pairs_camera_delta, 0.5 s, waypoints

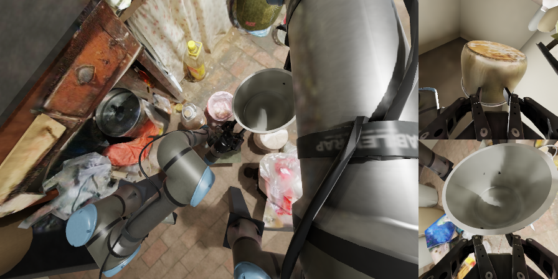R 299 -192 421, 6 49 87, -39 -79 47, 56. L 135 -65 498, 45 -61 -65, -39 -79 47, 56. Camera 1097, -12 -5 -99

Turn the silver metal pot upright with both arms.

R: position x=-12 y=+3 z=+10 rotation rx=+1.9 ry=+1.1 rz=-6.6 grip=-1 | L: position x=+5 y=+18 z=+13 rotation rx=-2.8 ry=-6.9 rz=-1.9 grip=-1
